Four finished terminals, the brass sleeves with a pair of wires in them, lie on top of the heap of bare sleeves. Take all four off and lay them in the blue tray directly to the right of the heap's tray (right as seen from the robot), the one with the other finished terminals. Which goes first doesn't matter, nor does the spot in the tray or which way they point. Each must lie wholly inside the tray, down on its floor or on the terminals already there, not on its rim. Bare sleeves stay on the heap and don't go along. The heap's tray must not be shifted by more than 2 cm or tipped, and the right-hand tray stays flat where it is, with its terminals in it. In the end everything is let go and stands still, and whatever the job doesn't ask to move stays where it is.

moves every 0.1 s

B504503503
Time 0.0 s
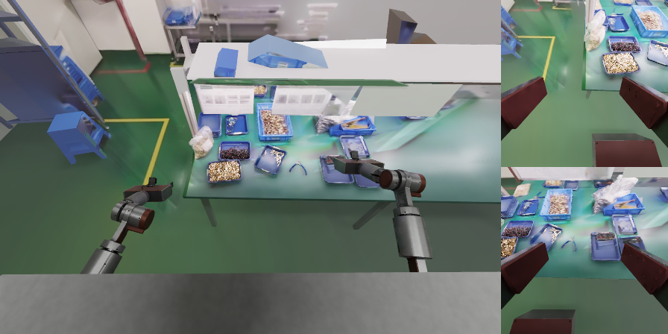C554 R606686394499565576600502499085e611652256 L399704373502568573600497500084e392655236 E500554

L499502499 B508506507
L499502498 B512509509
B515511511
B516512512
B516513512
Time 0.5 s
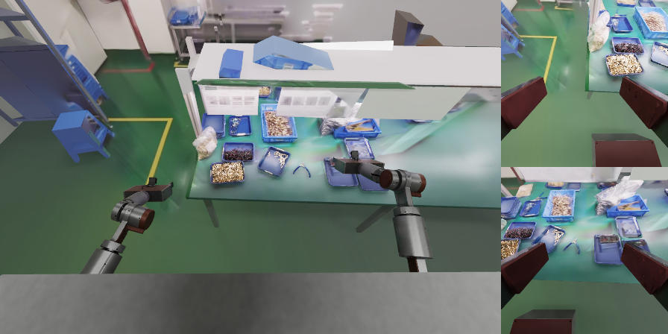C553 R609683397500565576600502498085e613649258 L402701377502568573600497499084e394652240 E500554

B516513512
B516513512
B516513512
B516512513
B516512513
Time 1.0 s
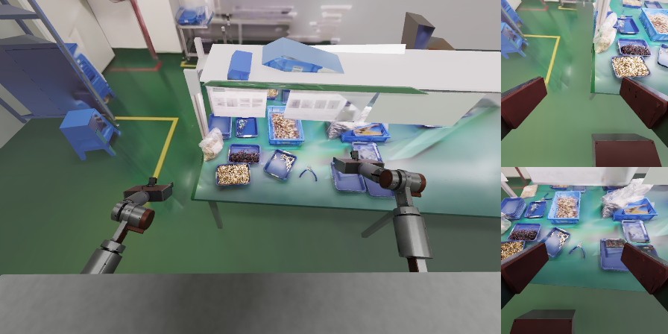C554 R603684397499565576600502499085e607650258 L396703376502568573600497500084e389653238 E500554

B516512513
B516512513
B516512512
B516512512
B516513513
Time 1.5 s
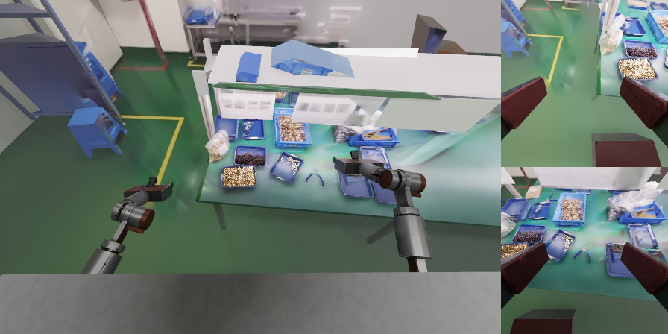C555 R604687393500565576600502498085e608652254 L397705373502568573600497500084e389655235 E500554

B516513513
B516513513
B516512513
B516512512
B516512513
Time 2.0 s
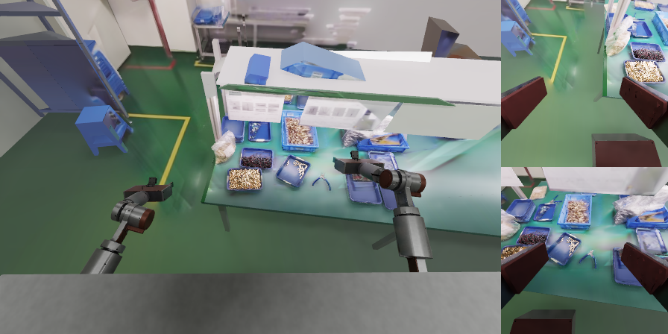C554 R605685395498565576600502500085e612651256 L399703371501568573600497502084e393654234 E500554

B516512513
B516513512
B516513513
B516513513
B517512513
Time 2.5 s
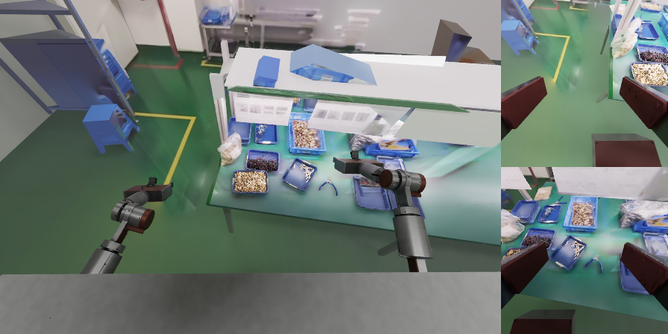C554 R607684396500565576600502499085e612650257 L401702375502568573600497500084e393653237 E500554

B517512513
B517512512
B516512512
B516512512
B516512513
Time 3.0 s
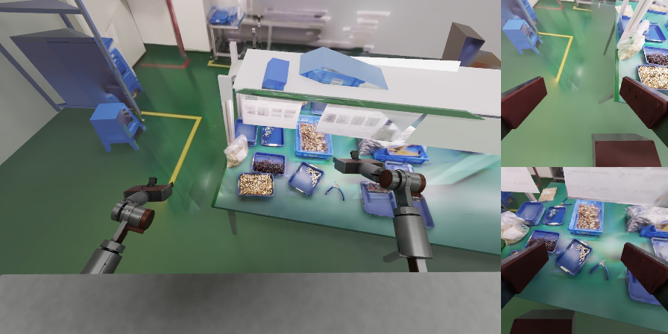C555 R606686391499565576600502500085e611652252 L399704369501568573600497501084e392655231 E500554

B516512513
B516512513
B516512513
B516512513
B516512512
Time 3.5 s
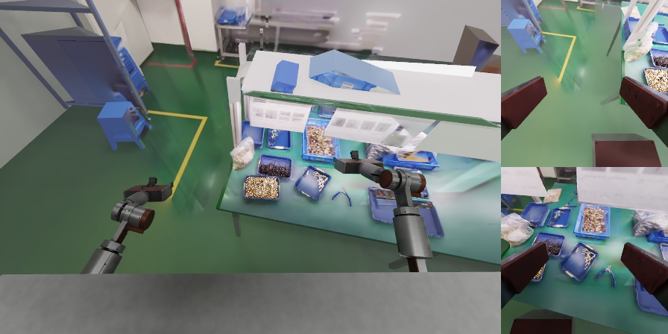C554 R603682396498565576600502501085e611648257 L397700370500568573600497503084e392651232 E500554

B516513512
B516513513
B516513513
B517512513
B517512513
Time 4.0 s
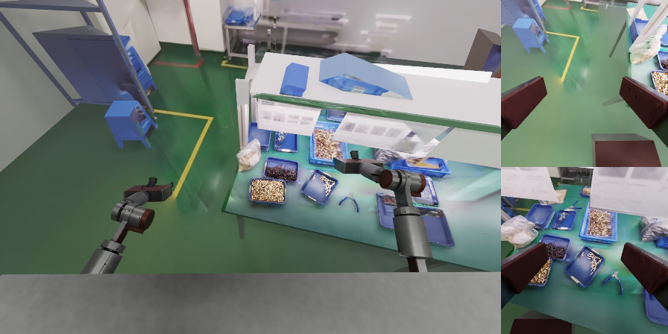C554 R605686395499565576600502500085e611652256 L398704372501568573600497501084e392655234 E500554

B517512512
B516512512
B516512512
B516512513
B516512513
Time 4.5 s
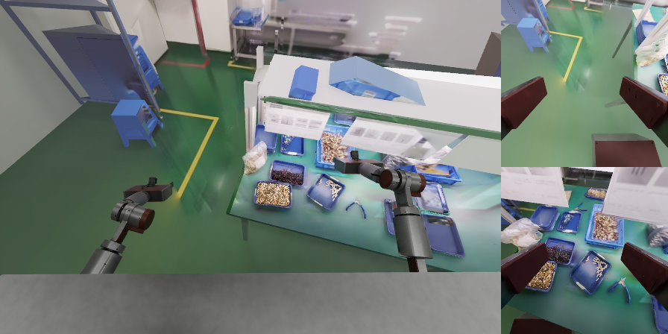C554 R603685393499565576600502499085e609651254 L397703371501568573600497501084e390654234 E500554

B516512513
B516512513
B516512513
B516512513
B517512512
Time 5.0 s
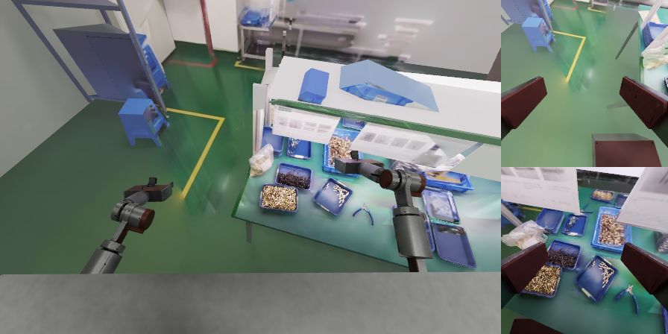C554 R606686395499565576600502500085e612652257 L400704373501568573600497501084e393655236 E500554

B517512512
B517512512
B516512513
B516512513
B516512513
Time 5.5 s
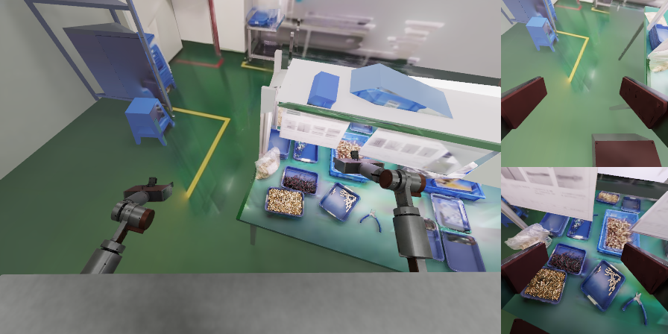C554 R604687398499565576600502500085e610653259 L398706375501568573600497501084e391656238 E500554

B516512513
B517512513
B517512513
B517512513
B516512512
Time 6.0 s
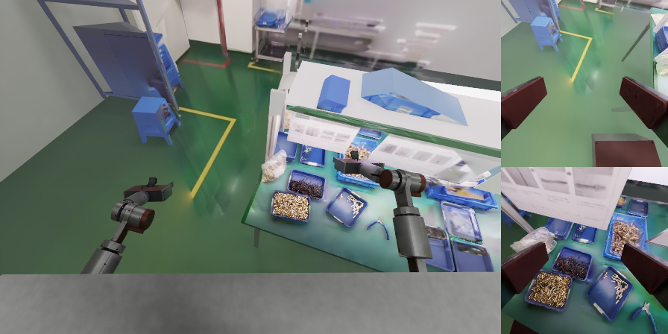C554 R604685394498565576600502500085e611651256 L398703370501568573600497502084e392654233 E500554

B516512512
B516512513
B516512513
B516512513
B516512512
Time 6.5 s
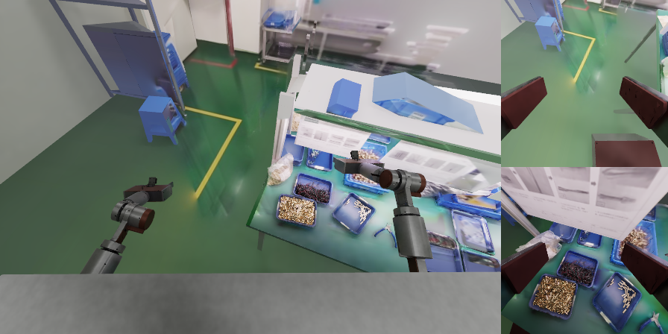C554 R607684400499565576600502500085e613650261 L400702377501568573600497501084e394653239 E500554

B516512512
B517512512
B513509510
B509506506
B505504504
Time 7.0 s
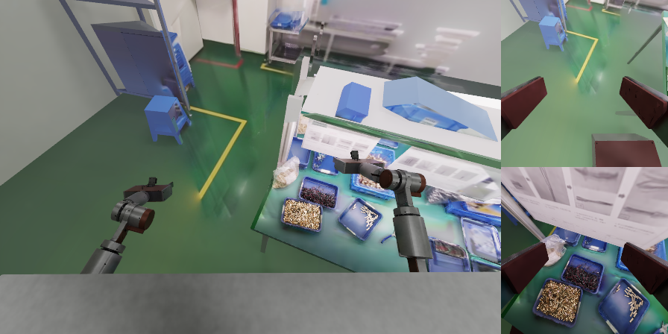C554 R605684394499565576600502500085e611650255 L399702371501568573600497501084e392653234 E500554

hold
hold
hold
hold
R500507500e500507500 L500507500e500507500
R500514500e500514500 L500514500e500514500
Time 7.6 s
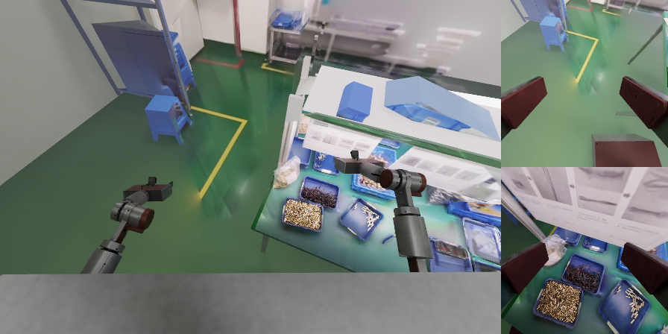C554 R605684393499565576600502500085e611650255 L399702371501568573600497501084e392654234 E500554

R500519500e500517500 L499519500e500517500
R500517500e500519500 L500517500e500519500
R500519500e500521501 L500519500e500521500
R500518500e500518500 L500518500e500518500
R500518500e500518500 L500518500e500518500
